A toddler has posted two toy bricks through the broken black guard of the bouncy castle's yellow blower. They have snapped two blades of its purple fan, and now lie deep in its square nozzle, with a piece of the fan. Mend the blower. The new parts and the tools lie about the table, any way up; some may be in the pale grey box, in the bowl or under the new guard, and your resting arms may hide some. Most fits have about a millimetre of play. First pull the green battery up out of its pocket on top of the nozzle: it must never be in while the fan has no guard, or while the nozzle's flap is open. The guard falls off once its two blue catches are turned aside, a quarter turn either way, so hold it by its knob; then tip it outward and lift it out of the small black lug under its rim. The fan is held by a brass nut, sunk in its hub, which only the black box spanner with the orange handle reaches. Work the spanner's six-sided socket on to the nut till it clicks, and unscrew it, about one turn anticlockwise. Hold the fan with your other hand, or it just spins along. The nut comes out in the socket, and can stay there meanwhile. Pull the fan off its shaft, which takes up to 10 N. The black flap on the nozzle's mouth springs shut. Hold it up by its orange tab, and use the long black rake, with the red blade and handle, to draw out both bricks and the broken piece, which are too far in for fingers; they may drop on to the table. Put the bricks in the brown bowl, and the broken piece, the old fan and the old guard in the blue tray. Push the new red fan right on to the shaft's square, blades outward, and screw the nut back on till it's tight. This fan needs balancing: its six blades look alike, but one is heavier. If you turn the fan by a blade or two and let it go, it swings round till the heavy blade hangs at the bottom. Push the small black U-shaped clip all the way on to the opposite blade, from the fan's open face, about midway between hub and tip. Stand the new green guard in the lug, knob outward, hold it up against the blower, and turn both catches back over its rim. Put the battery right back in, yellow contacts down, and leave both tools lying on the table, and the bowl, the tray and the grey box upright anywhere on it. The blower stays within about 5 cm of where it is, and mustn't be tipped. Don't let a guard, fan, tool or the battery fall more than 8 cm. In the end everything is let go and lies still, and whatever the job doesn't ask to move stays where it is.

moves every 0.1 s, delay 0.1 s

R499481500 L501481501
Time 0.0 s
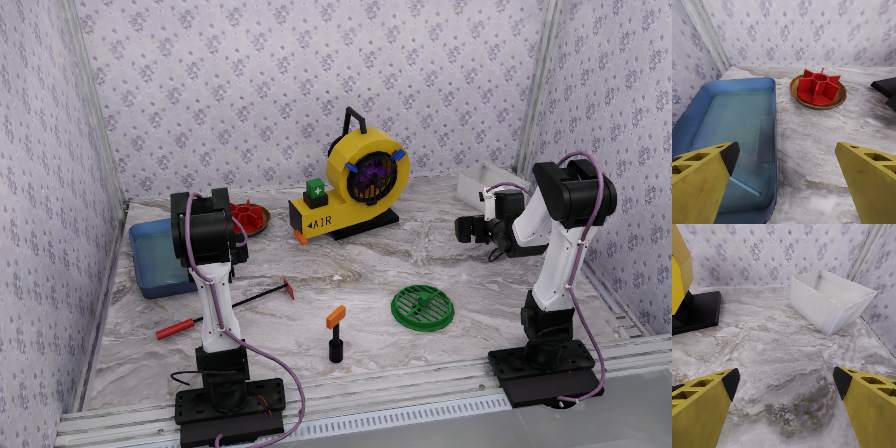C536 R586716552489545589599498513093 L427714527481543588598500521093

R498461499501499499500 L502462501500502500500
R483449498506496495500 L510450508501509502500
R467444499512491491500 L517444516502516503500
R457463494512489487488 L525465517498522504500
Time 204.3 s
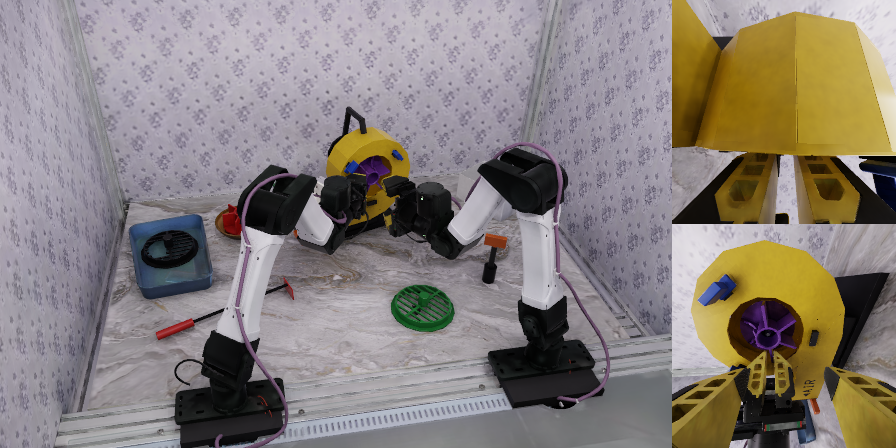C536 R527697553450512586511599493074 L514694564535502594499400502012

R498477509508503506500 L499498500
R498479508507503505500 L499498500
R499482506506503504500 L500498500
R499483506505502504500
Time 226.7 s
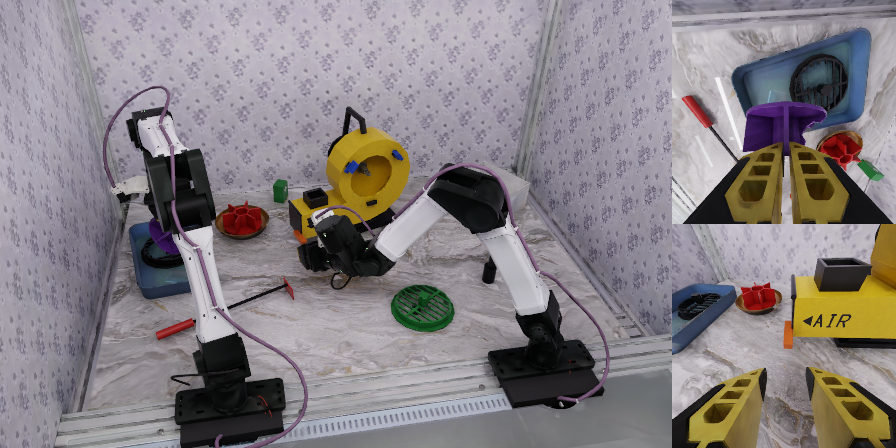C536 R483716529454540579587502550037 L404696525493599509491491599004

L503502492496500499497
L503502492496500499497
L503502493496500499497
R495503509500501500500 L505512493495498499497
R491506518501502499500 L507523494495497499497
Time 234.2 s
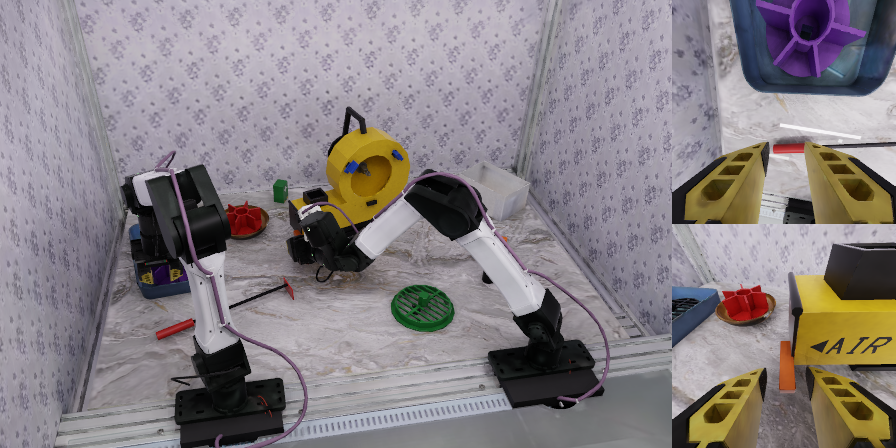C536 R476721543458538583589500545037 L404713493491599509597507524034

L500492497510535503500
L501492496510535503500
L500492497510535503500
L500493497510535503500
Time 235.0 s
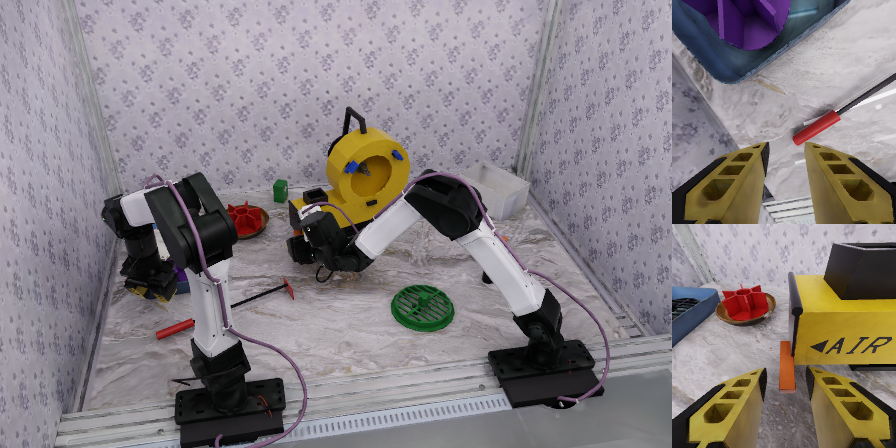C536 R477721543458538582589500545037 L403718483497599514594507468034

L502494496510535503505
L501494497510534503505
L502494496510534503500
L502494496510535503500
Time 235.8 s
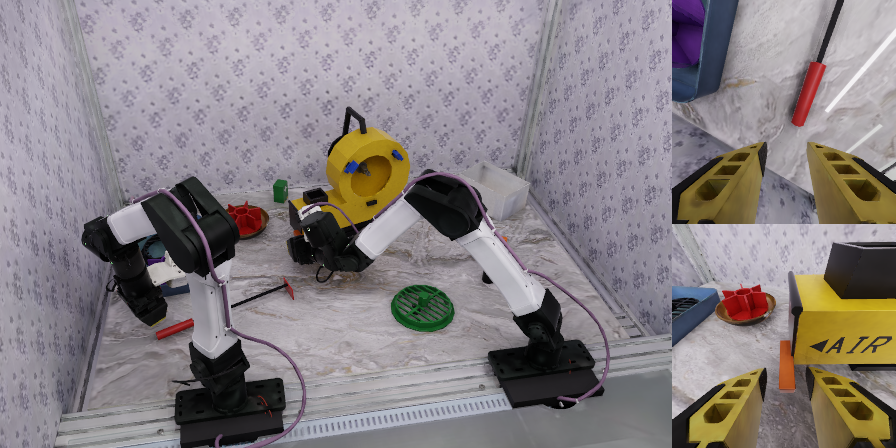C536 R477721543458538582589500545037 L401721475502599516563511423038

L505494502506520496500
L506495501504518494500
L508497502500514486500
L508495504496509481500
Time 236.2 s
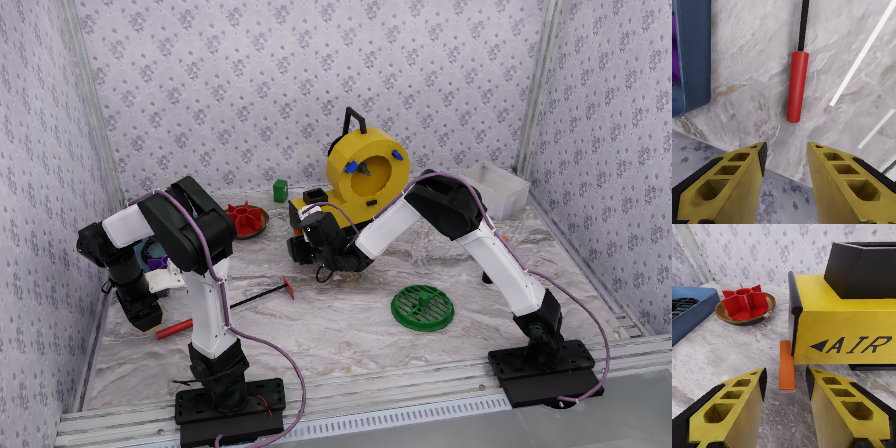C536 R477721543458538582589500545037 L401723473508599513551507414038

L507492506498506484500
L511490504501504488500
L514488501504503491500
L512487502505502493500
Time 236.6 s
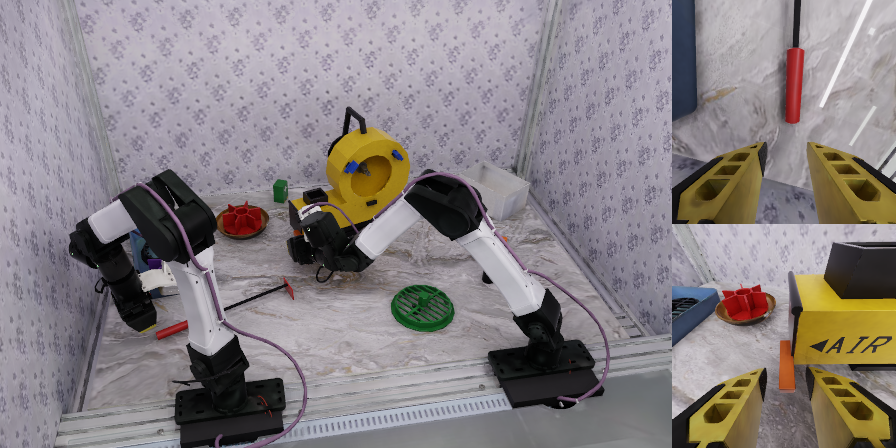C536 R477721543458538582589500545037 L400724473517598506548498412038

L510488504505502494500
L509488505505501494500
L509488505505501494500
L508488505506501495500
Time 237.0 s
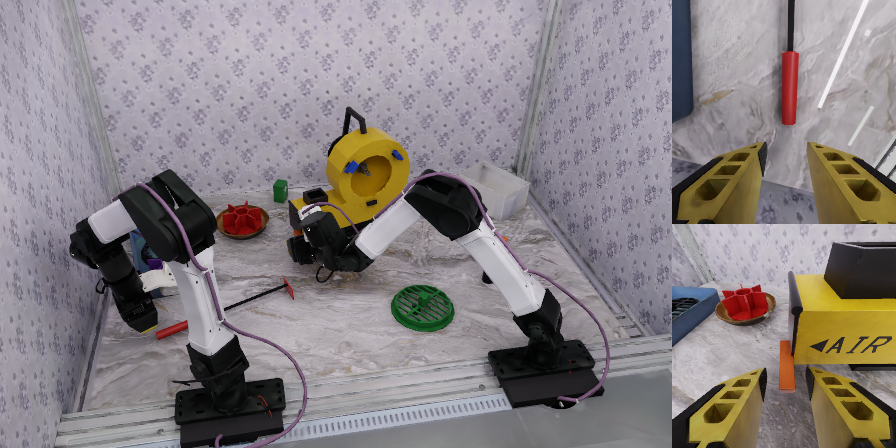C536 R477721543458538582589500545037 L401724473518598506548497412038

L508488505506501495500
L508488505506501495500
L508488505506501495500
L508488505506501495500
L508488505506501495500
L506488505505501496500
L504490505504501497500
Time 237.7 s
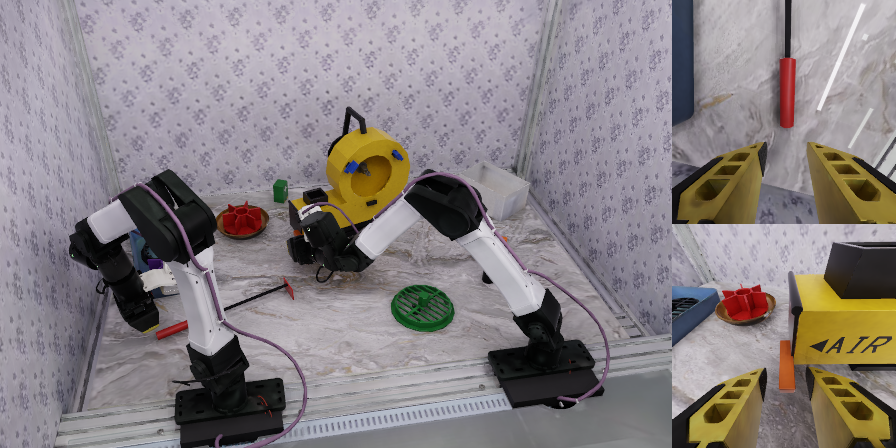C536 R477721543458538582589500545037 L402723473521597508547497412038

L502492504503501499500
L502494503
L501495502
L501495502
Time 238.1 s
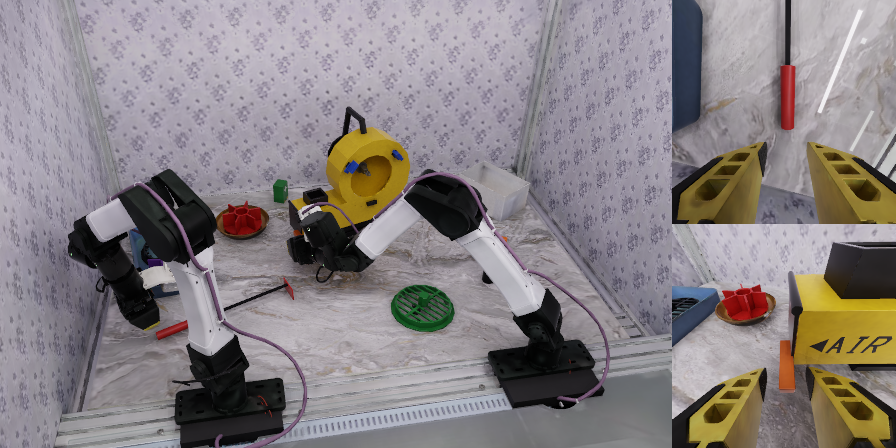C536 R477721543458538582589500545037 L403722474522597509547497412038

L500495502
L500495502
L500495502
L500495502
L500495502
L500496502
L499496502
L499498501
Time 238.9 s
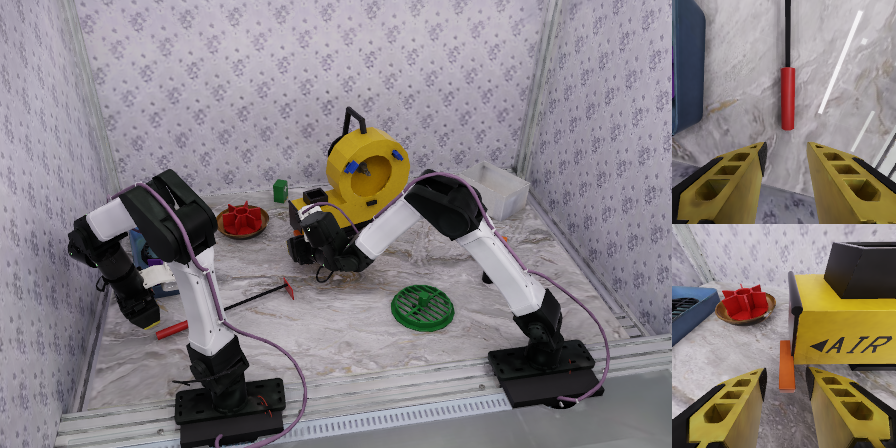C536 R477721543458538582589500545037 L403722474522597510546498411038

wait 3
L503509501502499502500
L505517501503498504500
L506520501503498505500
L504522503501498503500
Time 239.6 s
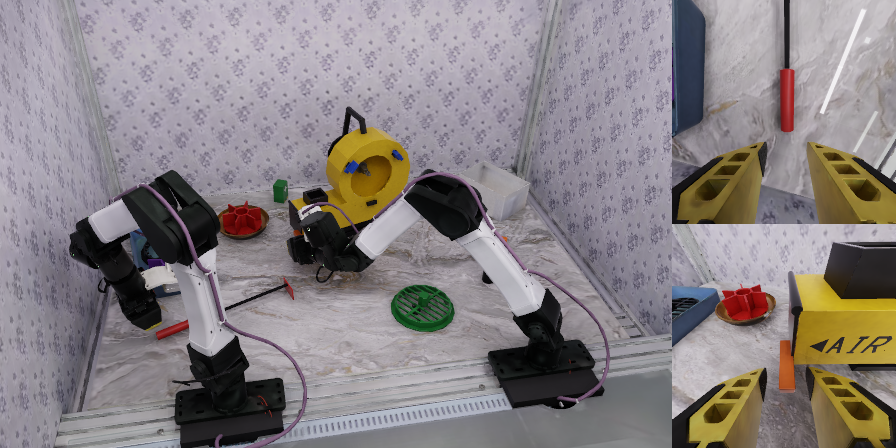C536 R477721543458538582589500545037 L405724473522597511546500411038

L500521506500498501500
L499521507499498500500
L502520504498498498500
L504522503497498497500
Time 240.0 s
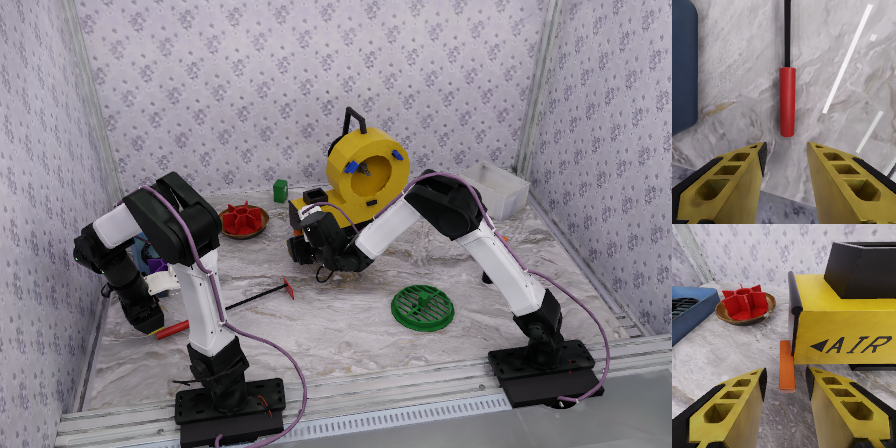C536 R477721543458538582589500545037 L404726474520597512547501412038

L505522502496498496500
L506523502495498495500
L506523502495498495500
L504520503496498496500
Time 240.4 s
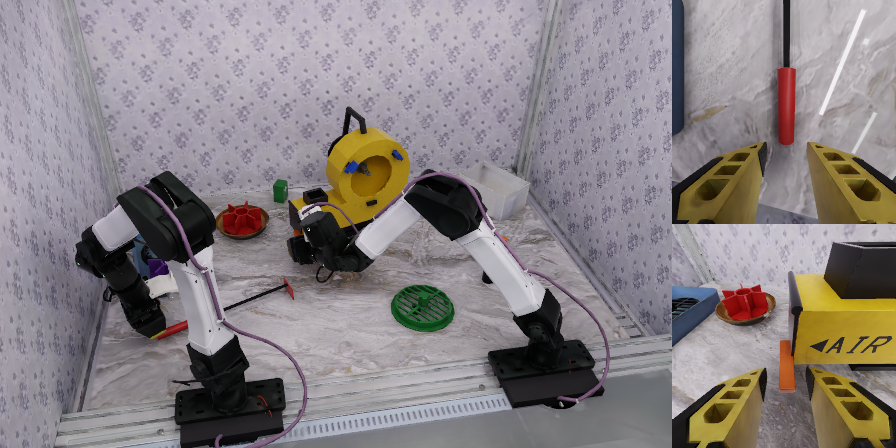C536 R477721543458538582589500545037 L405729474524597509547497412038

L502516503497498498500
L501513504
L500511504
L500511504
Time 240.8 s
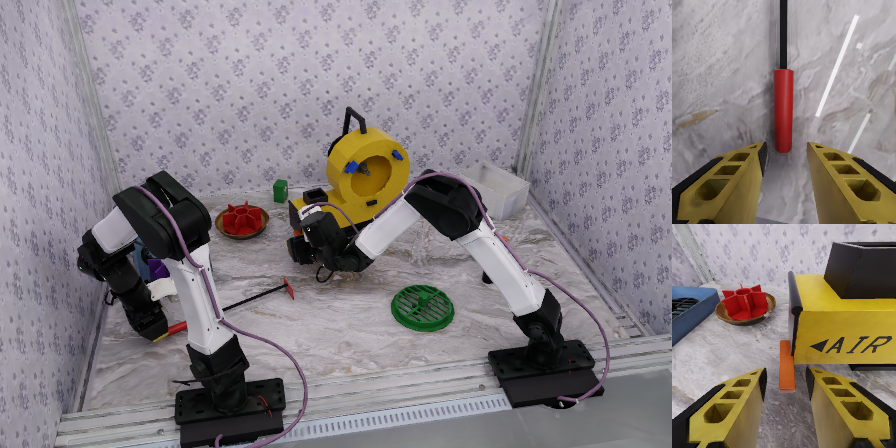C536 R477721543458538582589500545037 L406731474525596508547495412038

L500510504
L500510504
L500510504
L500510503
L500511503
L500509503
L500508502
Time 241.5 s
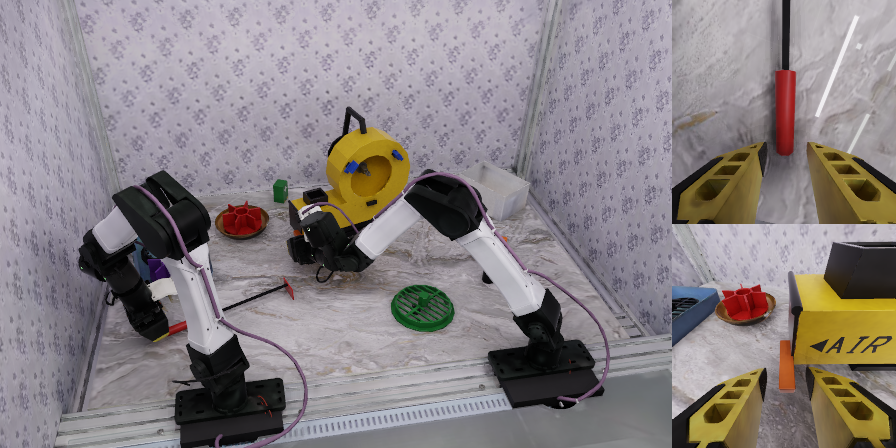C536 R477721543458538582589500545037 L406731474525596508548494412038

L500508501
L500508501
L500508501
L500508501
L500507501
L501506501
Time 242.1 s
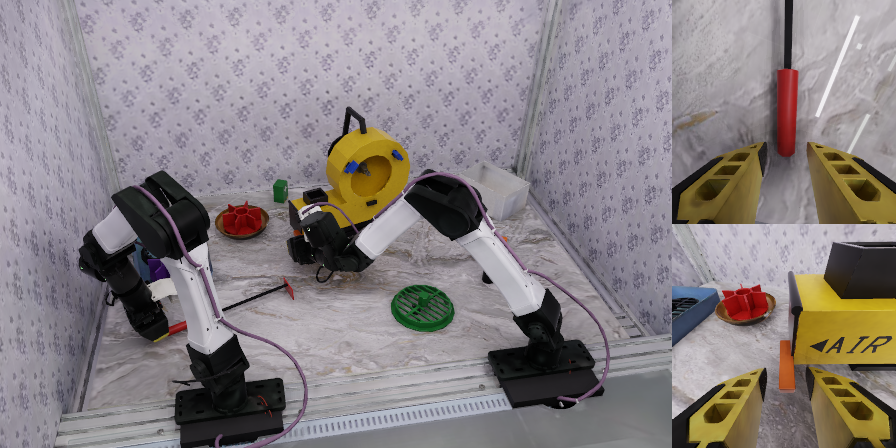C536 R477721543458538582589500545037 L405732475526596507548494412038

L501504500
L501503500
L501503499
L501503499
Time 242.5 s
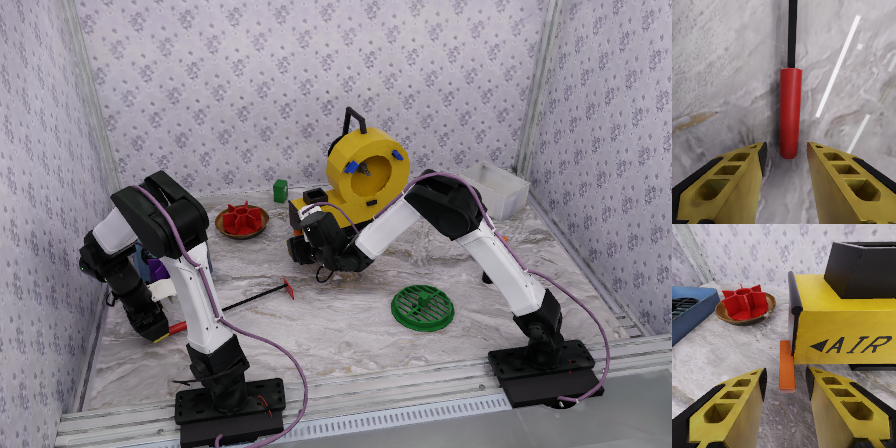C536 R477721543458538582589500545037 L405733475525597508548495413038

L502503499
L502503499
L502503499
L502503499
L503504499
L504505499499501499500
L504505498
L504505498
L504504497
L504504497
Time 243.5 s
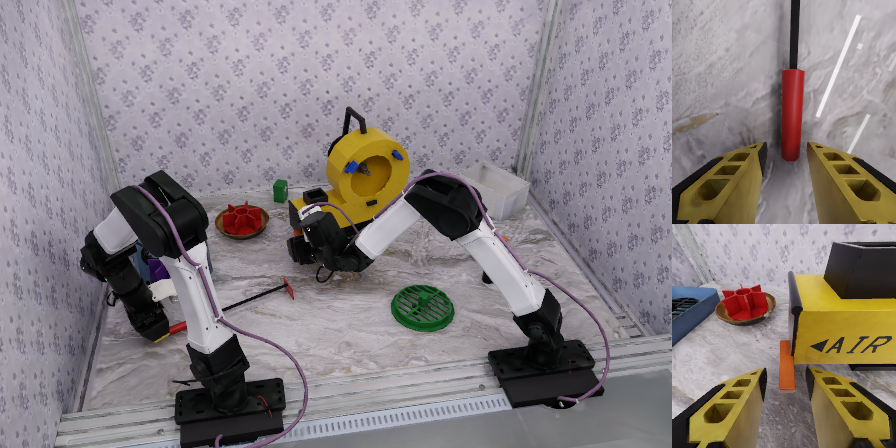C536 R477721543458538582589500545037 L405733476525597508548495412038

L504504497
L504504497
L504504497
L504503497
L504503497
L504502497
L503502498
L503502498
L502502498
L502502498
L502501498
L502501498
L502501498
L502501498
L502501498
L502501498
L502501498
L501501499
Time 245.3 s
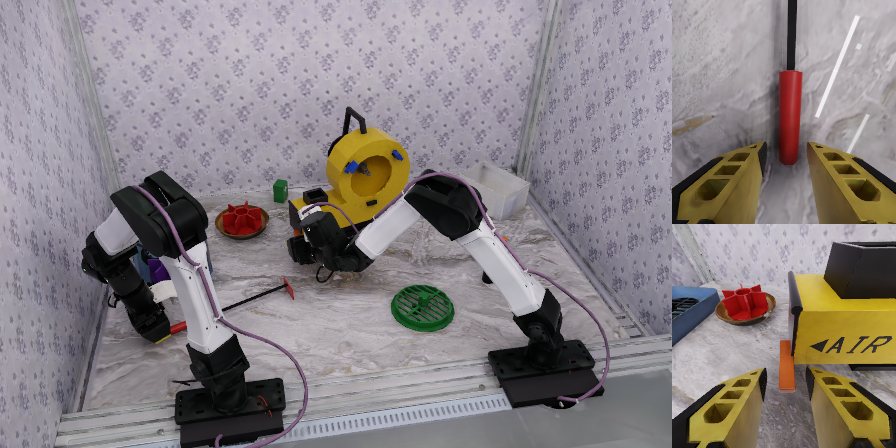C536 R477721543458538582589500545037 L406734475526596507548493412038

hold
hold
hold
R499500500500500500462 L500500500500500500462
R500500500500500500462 L500500500500500500462
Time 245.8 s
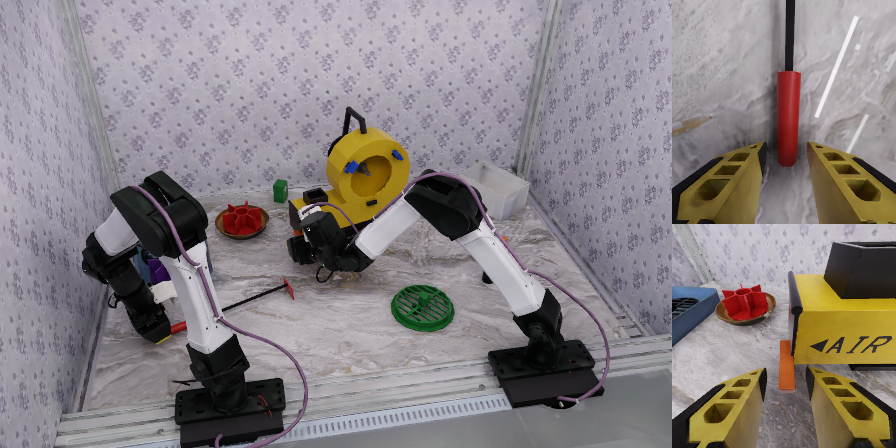C536 R477721543458538582589500545015 L406734475526596507548493412018

R500500500500500500485 L500500500500500501483
R499500500500500500487 L500500500500500501483
R500500500500500500487 L500500500500500501483
R500500500500500500487
L499485501
L499470501
L498461502
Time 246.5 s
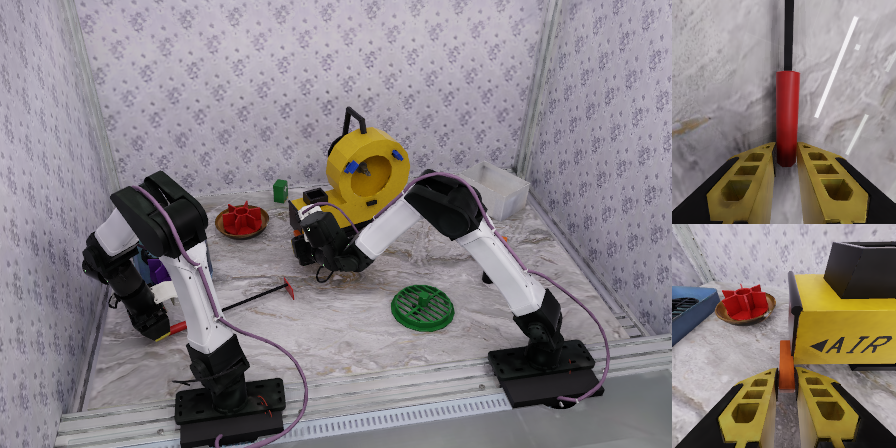C536 R477721543458538582589500545013 L407734475527596506547492412018

L491454513500500503490
L486455522499500504490
L486460526498500503490
L485468527496499503490
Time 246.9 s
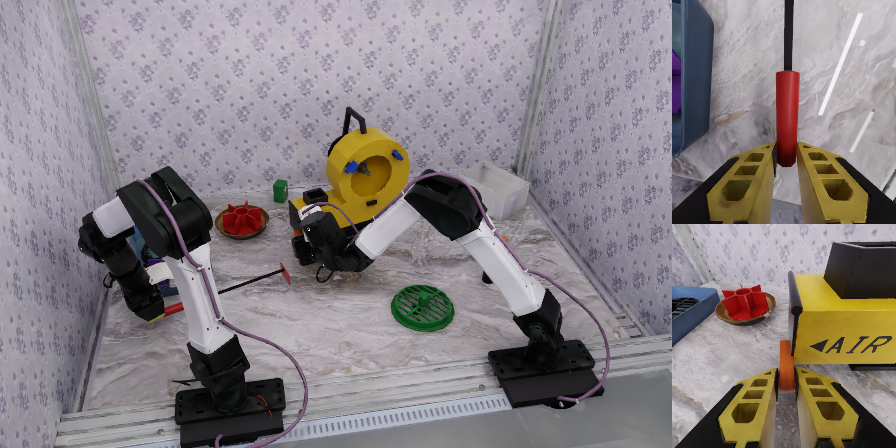C536 R477721543458538582589500545013 L402721483521597510545499411018

L485476526494498501490
L484480527493498502490
L488483517494498502490
L487483517494498502490
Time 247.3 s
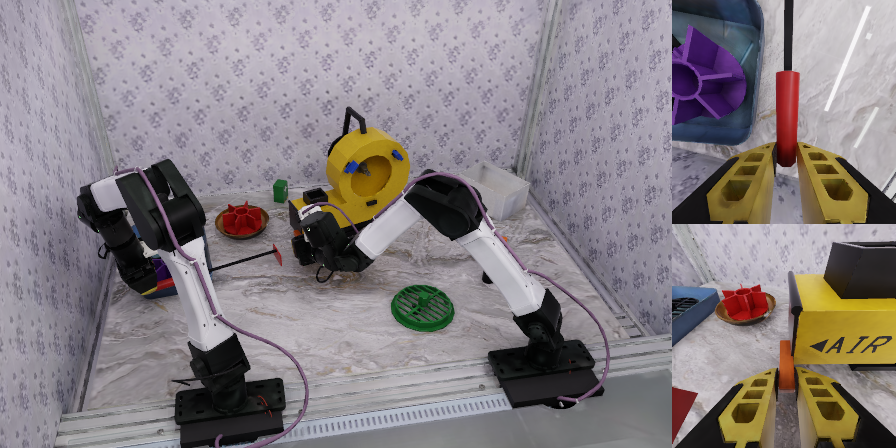C536 R477721543458538582589500545013 L397716495519598508545499410018

L486481519494498502490
L481479528494498504490
L486483519495498503490
R497500499498500504490 L487483517495498503490
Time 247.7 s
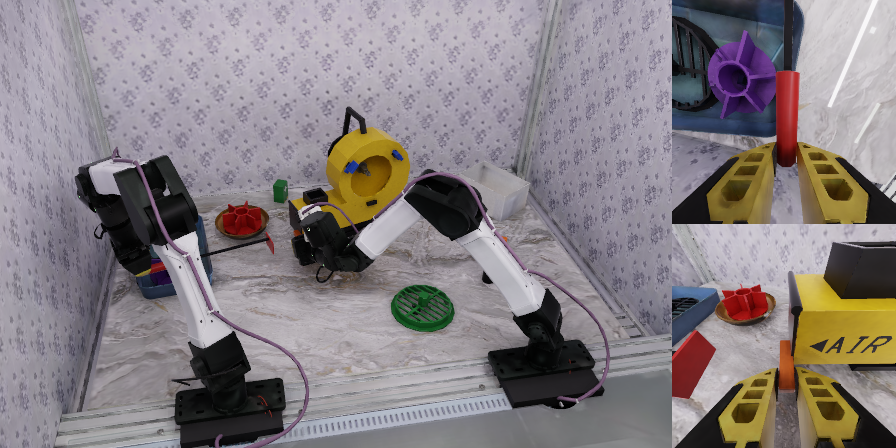C536 R477721543458538582589500545013 L393713503516599506544499410018

R495499498496500509490 L486483517494498503490
R492499496494499513490 L481480526494499504490
R493499496495499512490 L487484519495499503490
R491497496493499516490 L495489503494498501490
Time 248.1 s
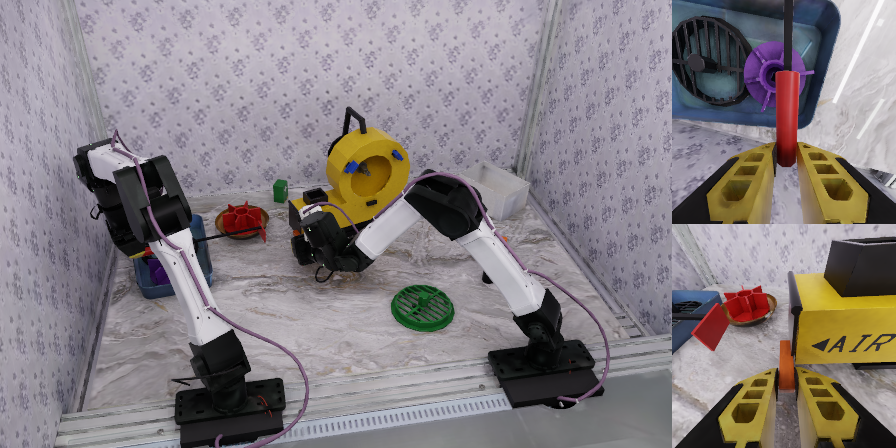C536 R476721543456538582589506545013 L386708515511599506544501410018

R489497495491500520490 L501494490494498499490
R487495494489500524490 L500495489495498500490
R487494493487499526490 L497495493497498501490
R486493493487499527490 L496495494497498501490
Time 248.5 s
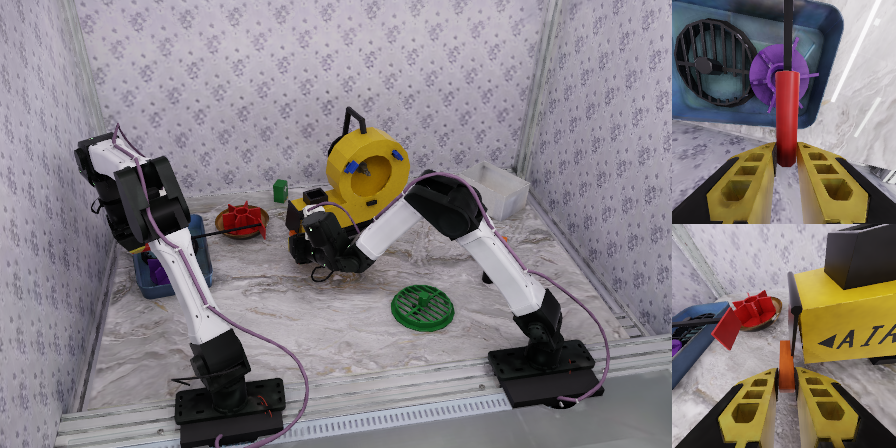C536 R473721542450536579587524543013 L387708514512599503544497410018

R486492493486499527490 L496495494497498501490
R487491494486499527490 L496495494497498501490
R487490494486499527490 L496495495498498501490
R488489494486499527490 L496495495
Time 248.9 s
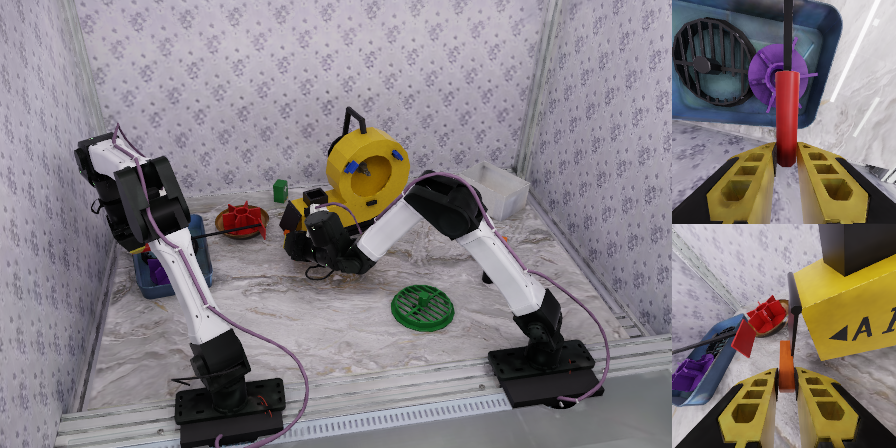C536 R470719540442533575578548539013 L388708514512599503544497410018

R488488494486499528490 L496495495
R489487495486499528490 L496495496
R490486495486499528490 L496495496
R491485495487499528490 L496495496
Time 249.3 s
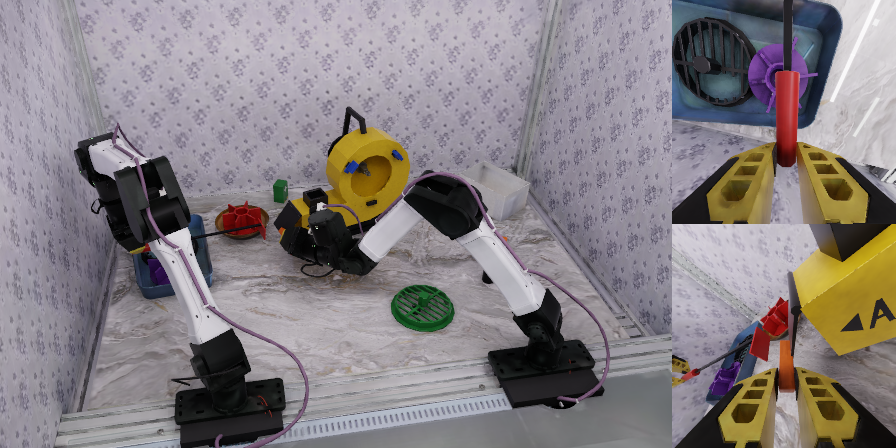C536 R467716539435528571565569532014 L388708514512599503544497410018

R491485496487500528490 L496495496
R492484496487500528490 L496495495
R492483496487500528490 L497495496
R493483497487500529490 L498497497
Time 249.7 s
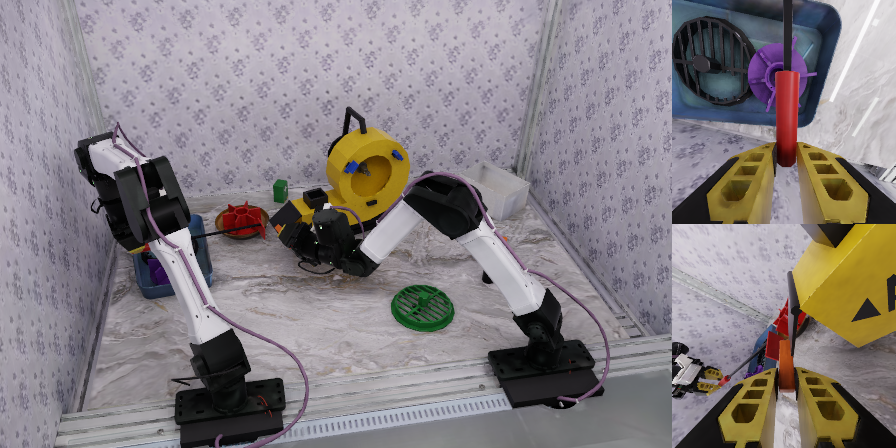C536 R466713538430521568547585523014 L388707513512599502545496411018

R494482497487500529490 L498497498
R495481498487500530490 L498497499
R496481498487500529490 L498497499
R497481499487500529490 L498497499
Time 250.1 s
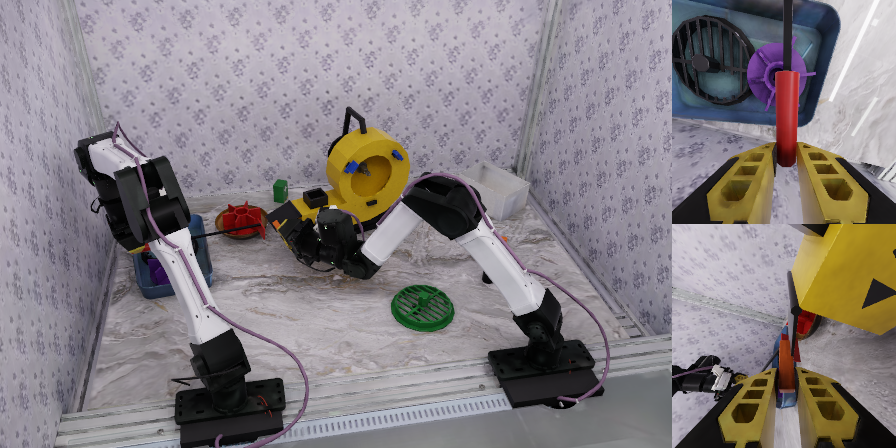C536 R464709537426512566527596513014 L388707513512599502545496411018

R498481500487500530490 L498498498
R499480500486500530490 L505501502
R500481500486500530490 L513504506500500499490
R500485501490500523490 L518506508
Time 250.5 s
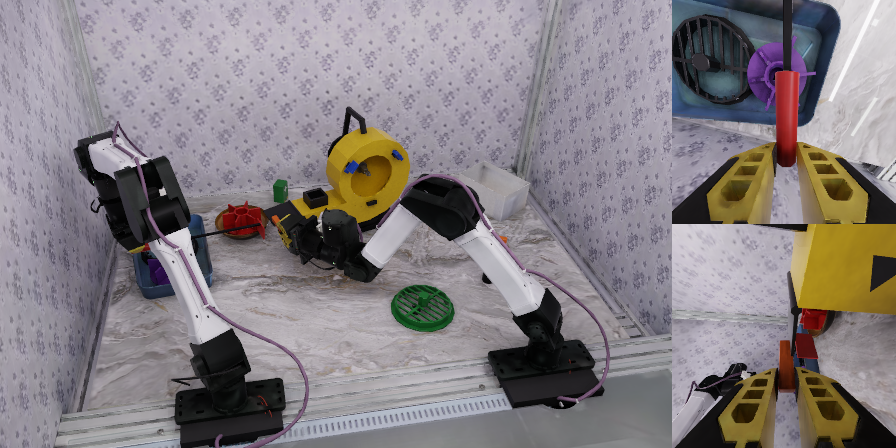C536 R464705537424502565504600501014 L388707513512599501546496411018

R500489501493500516490 L520507509501500498490
R499493500496500510490 L518506510
R499494500497500508490 L509501509504499499490
R499495501498501507490 L507499509505499499490
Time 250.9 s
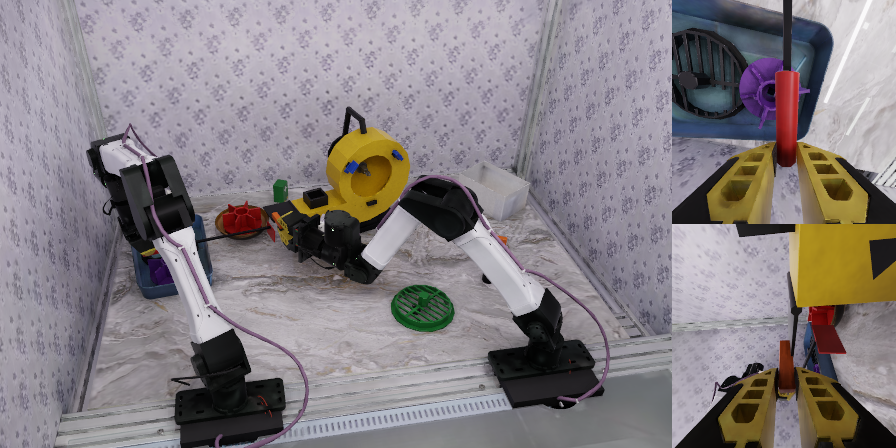C536 R464704537424499565495600496014 L394710514515599497545491411018

R499495500498501506490 L507497510506499499490
R499496500498500505490 L509498511506500499490
R499496500499500505490 L512499511506500499490
R499496500499501505490 L513498512506500499490
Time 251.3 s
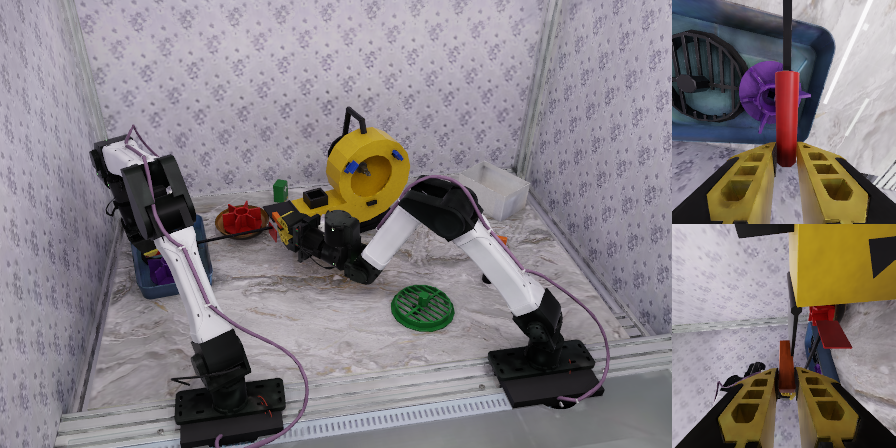C536 R464703537424498565494600496014 L395711515515599497545491411018

R499496500499500505490 L511496511507500499490
R499496500499500505490 L508493510507499499490
R499496500499501505490 L505492509507499499490
R499496500499500505490 L504491508507499499490
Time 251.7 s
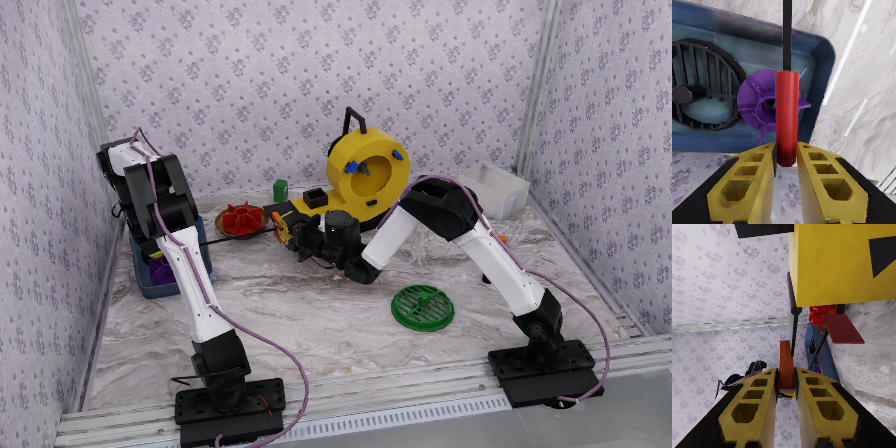C536 R464703537424498565494600496014 L397713516515599497545490411018

R499496500499500505490 L504491508507500499490
R499496500499500505490 L504491508507500500490
R499496500499500505490 L503491508507500500490
R499496500499500505490 L503491507507500500490
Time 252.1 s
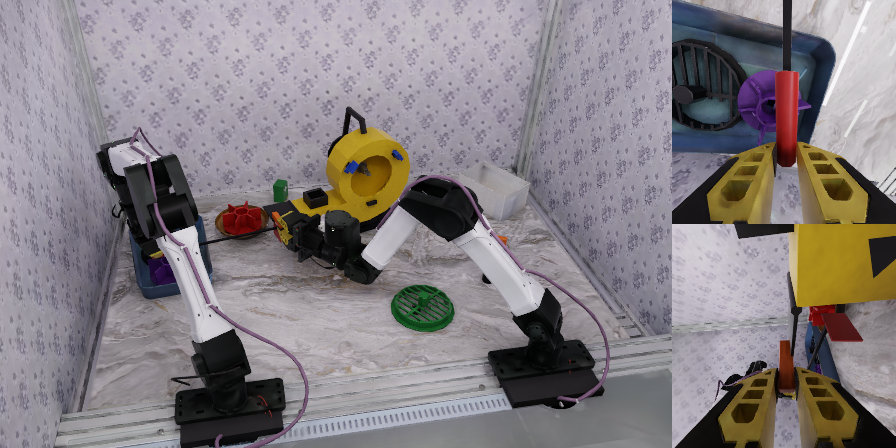C536 R464703537424498566494600496014 L397713516516599497545490411018

R499496500499501504490 L504491507506500500490
R499497500 L504491507506500500490
R499498500 L504491507506500500490
R499498500 L504491507506500500490
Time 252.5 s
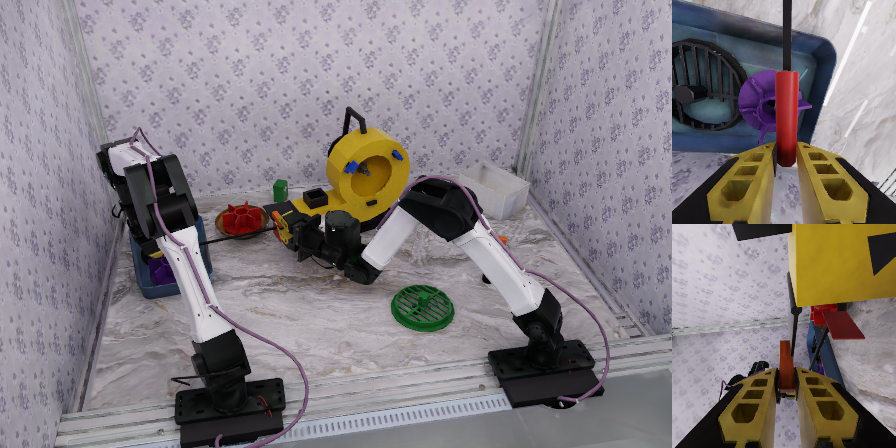C536 R464703537425497566492599495014 L397713516516599498546491411018

R499498500 L504491507506500500490
R499498500 L504491507506500500490
R499498500 L503491506506500500490
R499498500 L502491504505500500490
R499498500 L501493503504500500490
R499498500 L500497502
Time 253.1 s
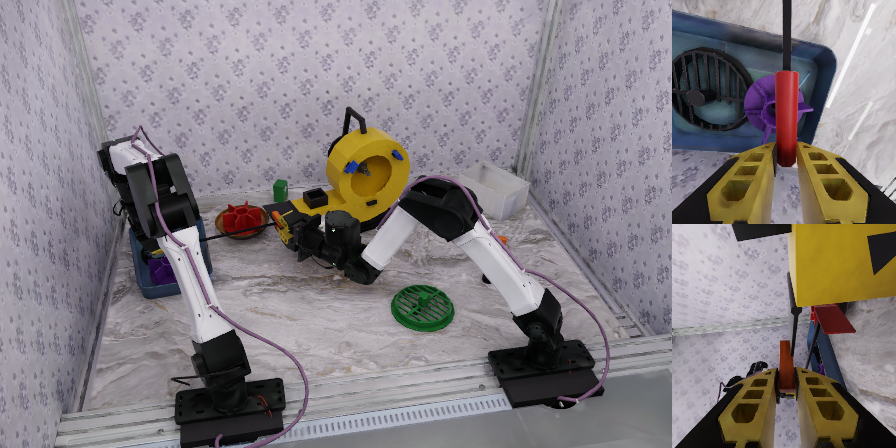C536 R464703537425497566491599494014 L398711518516599501546494411018

R499498500
R499498500 L500498501
R499498500 L500498501
R499498500 L500498500
R499498501 L500498501
L500498501
R500498502 L500497501
